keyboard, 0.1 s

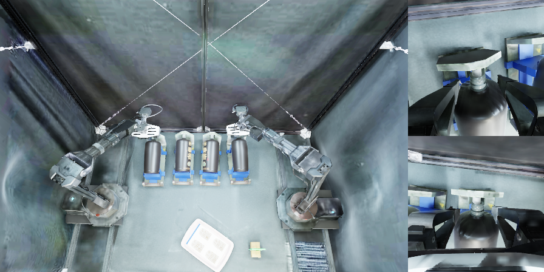R 191 1128 566, -3 98 20, 100 1 10, 48. L -251 1131 556, 25 95 21, 97 -23 -10, 47. Camera 1260, 1 89 45, 100 -1 0

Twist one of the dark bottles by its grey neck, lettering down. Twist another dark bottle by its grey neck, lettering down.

R> d1 f1 j1 L> l1
